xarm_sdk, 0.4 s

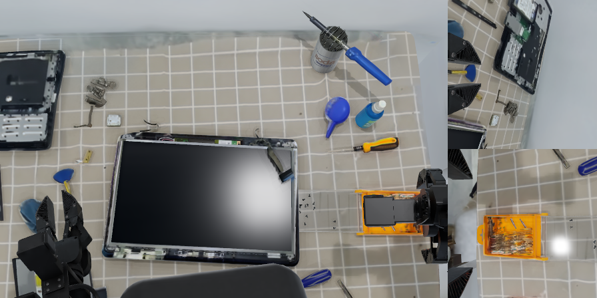R 229 -376 111, 0 -14 -99, 100 -4 0, 108. L 280 281 112, 83 25 -50, 31 -95 4, 28. Camera 135 -14 1109, 23 -1 -97, -3 -100 0
right.set_servo_cartesian([229.5, -375.9, 111.3, 179.8, 8.1, 87.7])
right.set_gripper_position(850)
left.set_servo_cartesian([280.3, 281.0, 112.2, 175.1, -59.9, 22.1])
left.set_gripper_position(222)

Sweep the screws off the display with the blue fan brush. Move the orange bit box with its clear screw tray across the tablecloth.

finish()
